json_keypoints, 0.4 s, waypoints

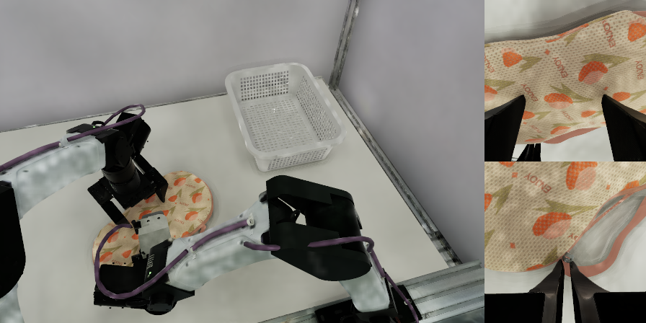R 183 77 23, 68 6 -73, 8 -100 -1, 10. L 332 103 61, 21 5 -98, 50 -86 7, 85. Camera -122 -15 724, 62 -16 -77, -26 -97 0
{"right": {"points": [100.8, 69.9, 110.4, 181.8, 91.8, 23.3, 184.0, 61.9, 23.0]}, "left": {"points": [306.7, 97.1, 177.8, 358.3, 57.9, 64.1, 305.8, 148.1, 57.2]}}

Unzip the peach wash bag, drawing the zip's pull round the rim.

{"right": {"points": [133.1, 25.1, 111.0, 210.8, 55.1, 24.1, 216.0, 35.8, 24.3]}, "left": {"points": [305.8, 98.1, 148.8, 354.3, 61.8, 32.8, 301.6, 152.1, 29.6]}}
